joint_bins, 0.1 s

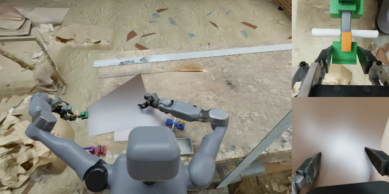R joints 21 55 -75 88 89 -20 9, 630 38 9, 51 55 -66, 74 -68 1, 87. L joints 127 37 -38 -46 -73 -30 69, 473 575 11, 9 -36 -93, -97 -24 0, 46. Camera -113 31 1141, 57 -2 -82, 0 -100 2

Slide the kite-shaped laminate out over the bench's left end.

128 128 128 128 128 128 128 250 126 128 129 126 129 129 127 0
